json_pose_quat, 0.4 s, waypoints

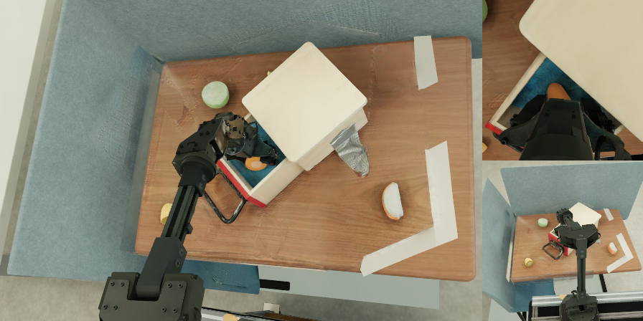R 343 34 57, 0 -1 -100, -5 -100 1, 42. Camera 163 -243 784, 22 38 -90, 14 -92 -35
{"arm": {"position": [0.343, 0.034, 0.057], "rotation": [0.004, 1.000, -0.026, 0.001], "gripper": 0.042}}

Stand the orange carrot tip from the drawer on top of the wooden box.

{"arm": {"position": [0.343, 0.034, 0.056], "rotation": [0.004, 1.000, -0.026, 0.002], "gripper": 0.025}}
